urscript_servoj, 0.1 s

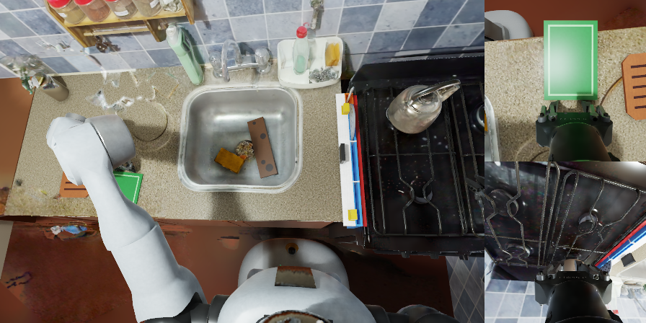R joints -158 40 114 128 -110 36 23, 325 -459 533, 68 17 -71, -25 97 0, 23. L joints 127 70 15 -81 42 -17 -48, 381 582 413, -8 1 -100, 10 100 0, 55. Camera 148 7 1363, 26 16 -95, 3 -99 -16
servoj([-2.7513, 0.6914, 1.9962, 2.2266, -1.9263, 0.6324, 0.3975]) # right
rq_move(197) # right
servoj([2.2215, 1.2200, 0.2700, -1.4105, 0.7264, -0.2949, -0.8440]) # left
rq_move(117) # left

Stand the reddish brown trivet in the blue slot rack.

rq_move(195) # right
servoj([2.2130, 1.2212, 0.2773, -1.4286, 0.7307, -0.2851, -0.8413]) # left
